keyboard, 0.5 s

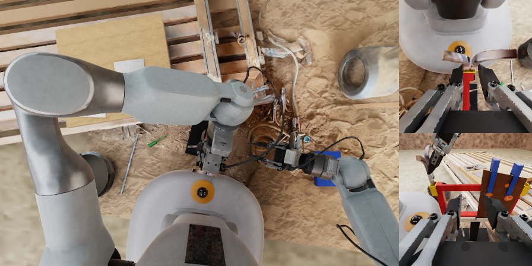R 165 773 12, -95 21 24, 25 1 97, 32. L 19 770 -56, -19 81 -56, -97 -6 24, 22. Camera 1233, 0 100 8, 100 0 0

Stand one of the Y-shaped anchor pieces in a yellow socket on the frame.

R> x1 L> f5 x22
